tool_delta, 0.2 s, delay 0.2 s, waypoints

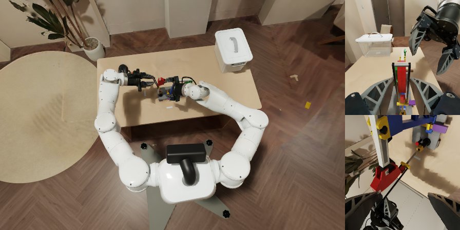R -43 1040 546, -72 58 39, 6 60 -80, 84. L -126 1034 593, 93 33 14, 14 1 -99, 24. Camera 1280, 0 94 33, 100 0 0

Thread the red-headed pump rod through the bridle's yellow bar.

R499500500500500500500 L498500503500500499476
